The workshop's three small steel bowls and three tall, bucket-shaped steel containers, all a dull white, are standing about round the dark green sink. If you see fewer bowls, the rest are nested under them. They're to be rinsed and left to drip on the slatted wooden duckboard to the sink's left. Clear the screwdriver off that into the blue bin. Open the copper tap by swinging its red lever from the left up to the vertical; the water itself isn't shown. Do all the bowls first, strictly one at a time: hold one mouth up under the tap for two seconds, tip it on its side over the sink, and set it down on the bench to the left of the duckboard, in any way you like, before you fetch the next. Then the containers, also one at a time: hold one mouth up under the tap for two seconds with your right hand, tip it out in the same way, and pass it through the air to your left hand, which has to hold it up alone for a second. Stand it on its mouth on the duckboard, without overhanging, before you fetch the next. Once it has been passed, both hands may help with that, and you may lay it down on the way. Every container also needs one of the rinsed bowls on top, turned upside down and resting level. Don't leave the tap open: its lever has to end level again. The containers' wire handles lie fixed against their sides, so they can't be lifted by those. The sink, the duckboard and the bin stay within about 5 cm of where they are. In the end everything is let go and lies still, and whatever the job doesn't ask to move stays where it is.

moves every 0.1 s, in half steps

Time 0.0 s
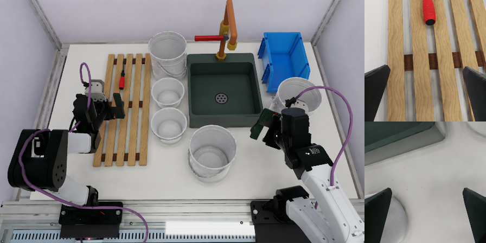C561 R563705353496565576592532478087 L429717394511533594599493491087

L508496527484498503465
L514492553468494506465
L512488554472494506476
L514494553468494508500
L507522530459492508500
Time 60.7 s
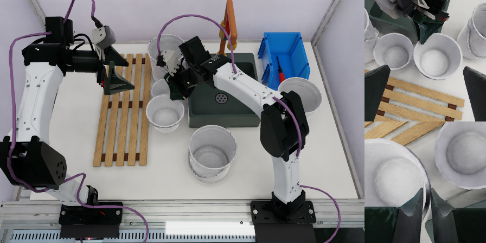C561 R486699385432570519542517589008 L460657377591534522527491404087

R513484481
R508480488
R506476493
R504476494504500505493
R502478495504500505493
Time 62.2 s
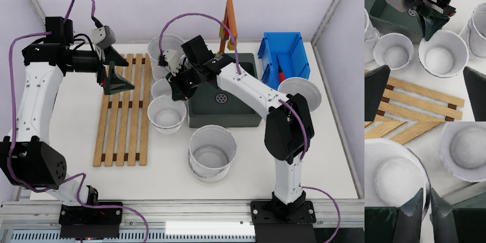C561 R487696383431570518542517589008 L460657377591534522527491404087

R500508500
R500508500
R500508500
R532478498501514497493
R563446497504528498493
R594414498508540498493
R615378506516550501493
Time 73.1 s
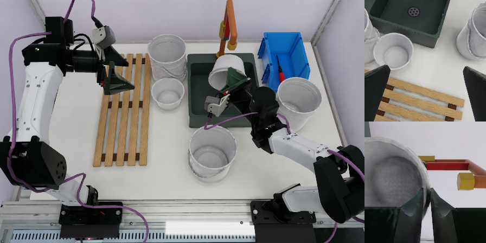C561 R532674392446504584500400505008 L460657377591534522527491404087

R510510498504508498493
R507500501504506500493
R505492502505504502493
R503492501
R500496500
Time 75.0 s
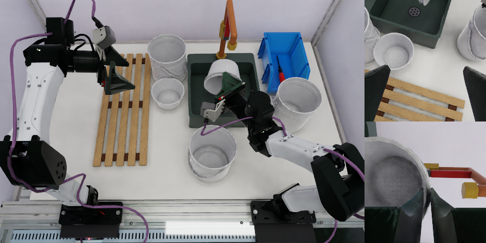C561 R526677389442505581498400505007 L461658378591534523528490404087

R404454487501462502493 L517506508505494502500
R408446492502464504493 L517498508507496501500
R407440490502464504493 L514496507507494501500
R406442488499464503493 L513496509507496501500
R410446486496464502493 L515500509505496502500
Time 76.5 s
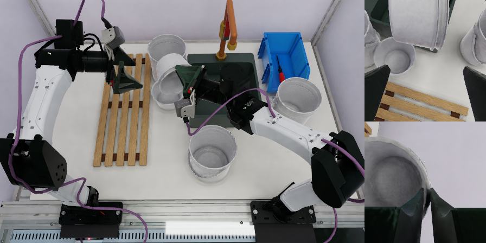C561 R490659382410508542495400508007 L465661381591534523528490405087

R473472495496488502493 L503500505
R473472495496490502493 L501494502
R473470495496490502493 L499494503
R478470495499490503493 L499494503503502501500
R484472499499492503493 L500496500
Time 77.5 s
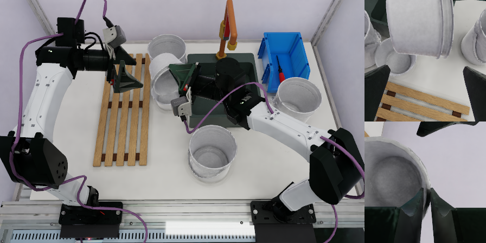C561 R486656381407509536494401509007 L465661381591535523528491404087

R496484502
hold
R500506500
R501508502
R501504502
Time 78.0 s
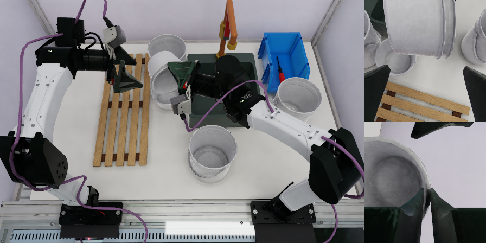C561 R486654381407508535495401510007 L465661381591535523528491404087

hold
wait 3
L510504517492506502500
L521506532485510507500
L521508532485510507500
L522516519485508507500
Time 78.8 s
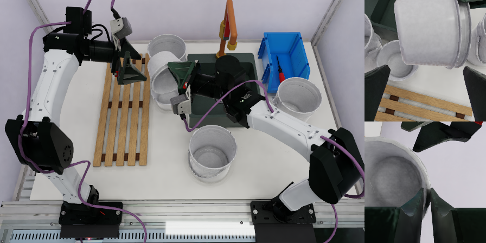C561 R486655381407508535495401510007 L469662387591537517523487404087

L517516503487504506500
L512502503495502504500
L514502507
L514508507
L512508508
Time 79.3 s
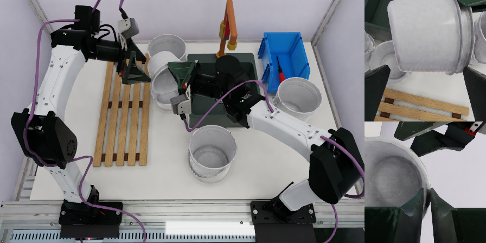C561 R486655381407508535495401510007 L472663387591539513521484403087

L515510509
L514512511
L515514509
L516518506496496502500
L512516503495496503500
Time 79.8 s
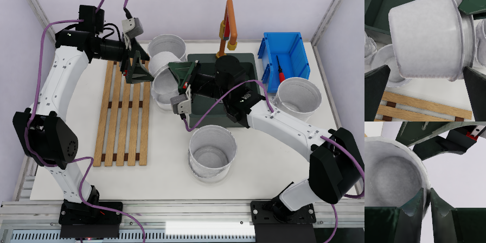C561 R486655381407509536494401511007 L474663388591539514521486403087

R499496498 L512512501
R497494495 L511510499
R497494495 L508510498
R496494495 L510510498
R496494495 L510510498
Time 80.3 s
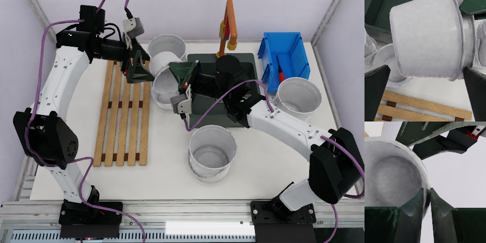C561 R486656382408510537494401511007 L474664389591540515522485404087

R496494495 L508510498
R495492494 L507508497
R494492492 L506504495
R494490492503496503493 L505504496
R494488492504496505493 L505500496
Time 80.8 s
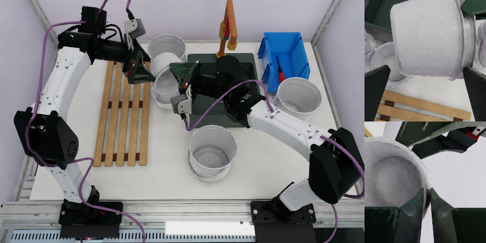C561 R487657382408511537493401512007 L475665389590541515523484404087

R494486492504496505493 L505498496
R494486492504496505493 L505498496
R495486494504496505493 L505496496
R495486494504496505493 L505496496
R495486494504496505493 L505496496
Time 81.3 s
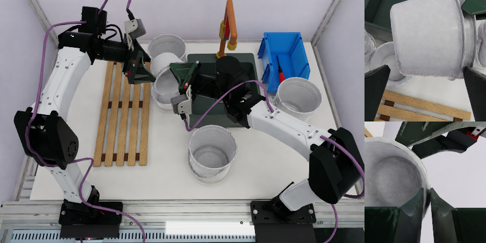C561 R487657382408511537493401512007 L475665389590541515524484404087

R495486494503496503493 L505496496
R495486494 L505496496
R495486494 L505496496
R495486494 L489488490
R495486494 L477482484
R495486494 L469480481
R496486495 L470478483
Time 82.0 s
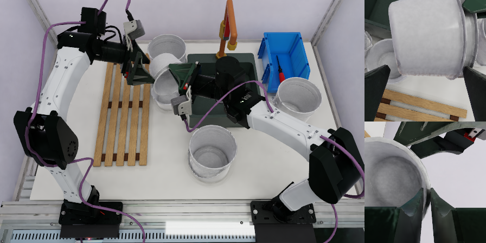C561 R486657381407510536494401511007 L474666388590541514524481405087

R498488501 L474474488505502497500
R503490505 L488476497510502498500
R505492506 L496478502512502497500
R506494508 L501480506512502497500
R506492508 L505482506512502497500
R506494508 L510484508512502497500
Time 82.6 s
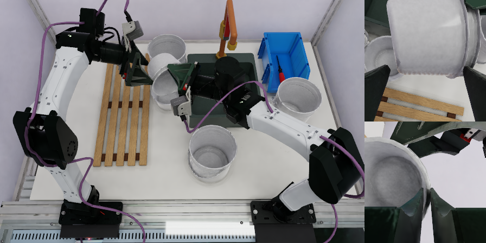C561 R485656380407509535494401510007 L473666387590542513523479405087

R505494506 L515486509512502497500
R503494505 L519490507510502498500
R501494502 L515492504508502498500
R497494497 L513492500505502497500
R496492495 L512490497505504497500
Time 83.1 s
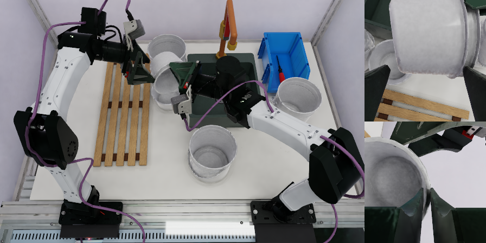C561 R487656382408509537494401511007 L474666389590541515524482405087

R495492494 L511490495
R495492494 L510490493
R494492492 L508490494504504498500
R495492494 L508490494504504498500
R495492494 L508490494504504498500
R494492492 L508490494
R495492494 L508490494504504498500
R494492492 L510490493504504498500
R495492494 L510490493504504498500
R494492492 L510490493504504498500
R494492492 L496482486504504498500
R494492492 L484476479504504498500
R494492492 L478472475504504498500
R495492494 L477472473
R497492497 L480470476505504496500
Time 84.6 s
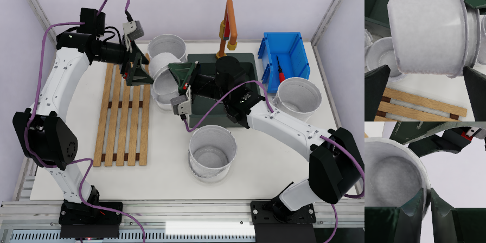C561 R486656381407509535494401511008 L473666387590542514524481405087

R501494502 L491474486506504495500
R502498504 L500480491506504495500
R504500505 L505484496505504496500
R504500505 L510488498505504496500
R504500505 L513490500505504496500
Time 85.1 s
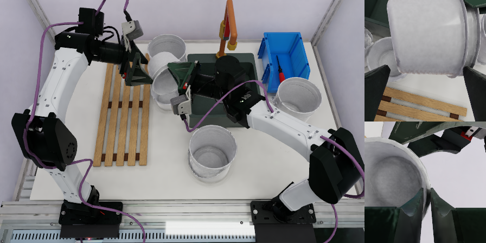C561 R485655381407509535494401510008 L473665387590542515524482405087

R503500503 L517494503505504496500
L521496503503504497500
L520498500
R498502496 L518498496
R497502493 L515498493498504496500
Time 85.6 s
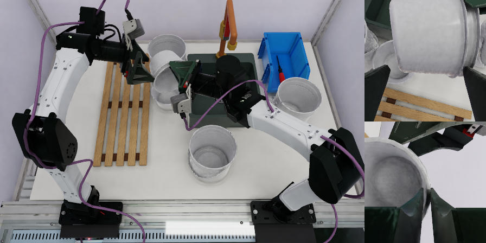C561 R487655382408509538495401510008 L474665389589541517525485404087

R495502494 L514498491498506496500
R494502492 L514498491498506496500
R494500492 L514498491498506496500
R494500492 L514498491498506496500
R494500492 L514498491498506496500
R494500492 L514498491498506496500
R494500492 L514498491498506496500
R494500492 L513498490498506496500
R494500492 L513498490498506496500
R494500492 L513498490498506496500
R494500492 L514498491498506496500
R494500492 L498490486498506496500
R494500492 L485484483498506496500
R494500492 L477480480498506496500
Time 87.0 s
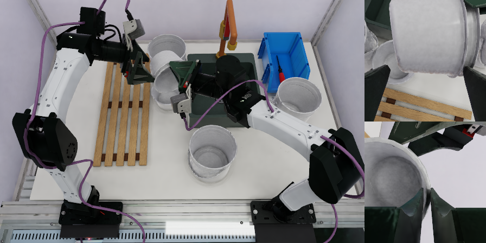C561 R486655382408509537494401510008 L474665388589542517525485404087

R494500492 L476480480498506496500
R497500495 L477478484500504496500
L490482493502504495500
R503506503 L499486498502504495500
R503506503 L503486503504504494500
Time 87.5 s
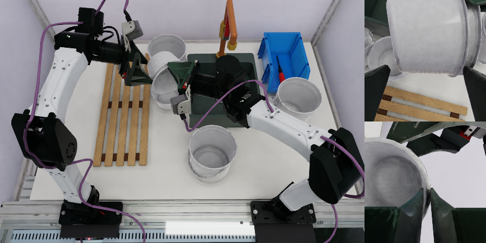C561 R485654381407508535495401510007 L473665387589542515524483405087

R503504503 L508488503504504494500
R503504503 L513492505504504494500
R503506503 L519494507504504494500
R503506501 L522498505502504495500
R499506498 L519498502
R497506495 L517498499
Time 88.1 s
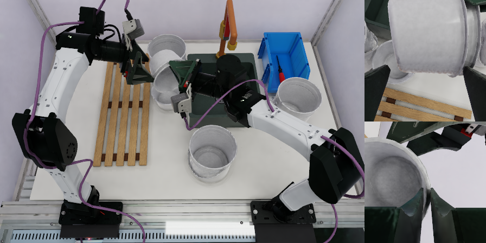C561 R487654382407508537495401510007 L474665389589541517525485404087

R495506494 L514500496498504496500
R494506492 L514500496498504496500
R494506492 L513500494496506495500
R493506490 L513500494497506497500
R493504490 L512498492497506497500
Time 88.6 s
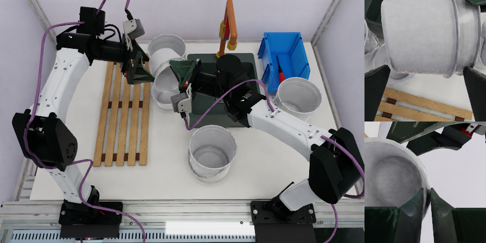C561 R487654382408509538495401510007 L474665389589541517525485404087

R493506490 L512498492497506497500
R493504490 L512498492497506497500
R493504490 L512498492497506497500
R493506490 L512498492497506497500
R493504490 L512498492497506497500
R493506490 L512498492497506497500
R493504490 L512498492497506497500
R493506490 L496492491497506497500
R493506490 L482486489496506495500
R493504490 L474482486496506495500
R494504492 L474482488497504495500
R497506495 L475482494499504494500
R502510499 L490486502502504495500
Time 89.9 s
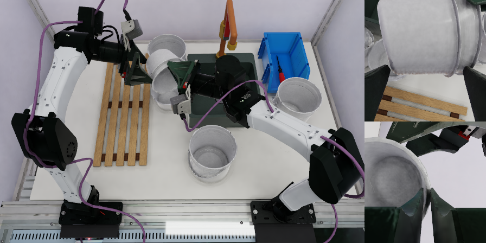C561 R485654381407508535495400509007 L472665387590542515524482405087

R503510503 L497490508505504496500
R504510505 L502492510505502496500
R504510505 L507494510505502496500
R504510505 L511496510505502496500
R503510503 L518498509505502496500
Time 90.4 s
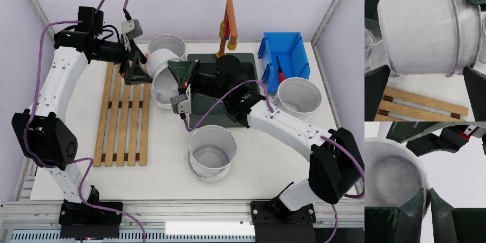C561 R486654381407508536495400509007 L473665388590542515524483404087

R503510501 L521502508
R499508498 L518502505
R496504495 L514498502
R494502492 L513494499500504496500
R493500490 L512494497500504496500
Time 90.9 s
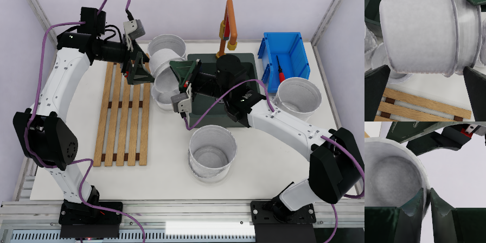C561 R487655382408509538494401510007 L474666389589542516525484404087

R493500490 L512494497500504496500
R493500490 L511494495500506496500
R491500491 L511494495500506496500
R490500489 L511494495500506496500
R491500491 L511492495500506496500
R493500490 L511492495500506496500
R493500490 L511494495500506496500
R491500491 L511492495500506496500
R491500491 L511492495500506496500
R491500491 L511492495500506496500
R490500489 L503488492500506496500
R493500490 L494484487500506496500
R493500490 L486480484500506496500
R493500490 L480476481500506496500
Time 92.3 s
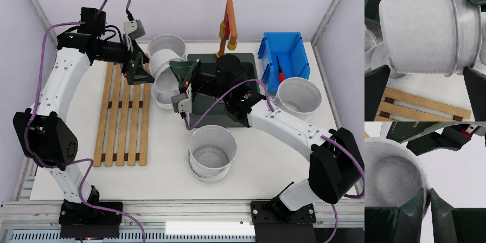C561 R487655382408509537494401510007 L474666388589542516525483405087

R493500490 L472470478500504496500
R497498493503498503493 L466464478504504494500
R502500495506500504493 L457458478507502492500
R507500497509502505493 L448452478512502492500
R512500497512504508493 L438446471516500491500
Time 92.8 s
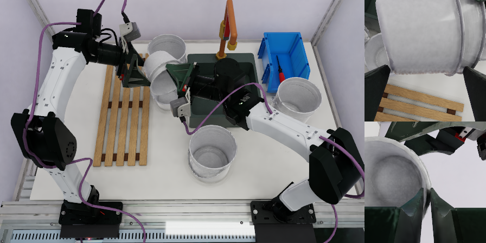C561 R484654378406505532497400506007 L470666385589543513524480405087

R516504497514508507493 L428440469517498490500
R522516501514512507494 L422436465521498488500
R524528504513514505494 L422438459521498488500
R521536503512518501494 L431444459519498489500
R517536499513522499494 L439450462517498490500
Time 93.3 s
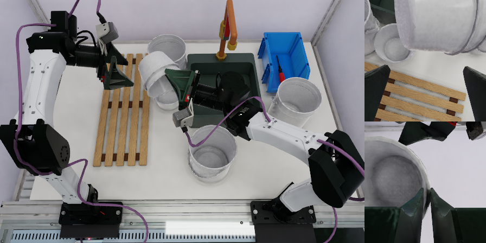C561 R484652372404493528506400495007 L458661382590540520527486405087

R512536488509530496494 L454456466515500489500
R510536484508536494494 L462460471513500490500
R508542479505544491494 L473464475511502490500
R509552481500550487494 L481464478511502490500
R509560482499556483494 L485464483511500490500
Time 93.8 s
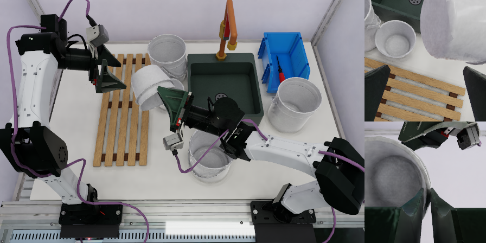C561 R479653358406488531509401487007 L454660380590538520527487405087

R511566486497560479494 L485464487511500490500
R513570490496562478494 L485464487510498493500
R516570492496564478494 L485466487510498493500
R518572492498564477494 L486468489508498494500
R517576490499564474494 L494474492506500495500
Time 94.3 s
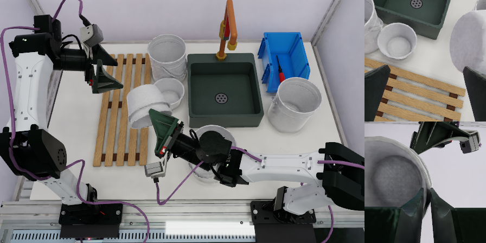C561 R474655343412488546505401485007 L452657378591536522528489404087

R514586491498562472494 L500484496
R510592493498562468494 L501494502
R514594502499558470494
R517586508501554473494 L500502504
R521584521503546479494 L500504504
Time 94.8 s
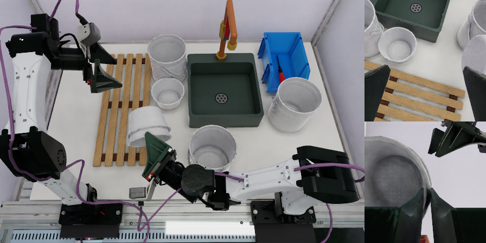C561 R470665331421494560496401486007 L452655377592534522527491404087

R522586528504540480494 L500506504
R522594534502534481494 L500506504
R524610533502528479494 L500506504
R525622530502524475494 L500506504
R525626530502522475494 L500506504
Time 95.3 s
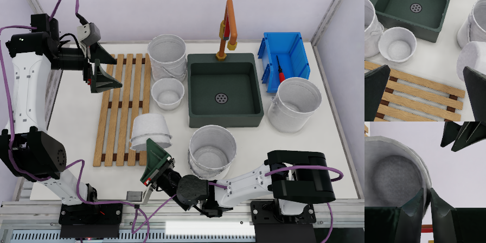C561 R470676331427493567497401486007 L452655377592534522527491404087

R522618529502520475494 L500506504
R522606528503520477494 L500506504
R523586527503518477494 L500506504
R525578526503518477494 L499506503
R526576528502518475494 L499506503
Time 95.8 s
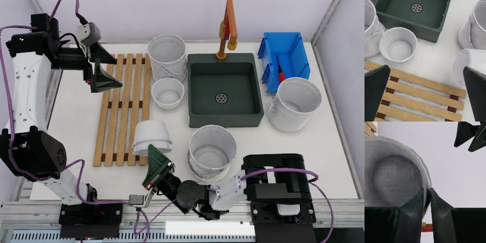C561 R470685332427492568499401486007 L452655378592534522527491404087

R523580527502518475494 L500504500
R523582527502518471494
R525580526502518471494
R526578528502518471494
R525578526502518471494
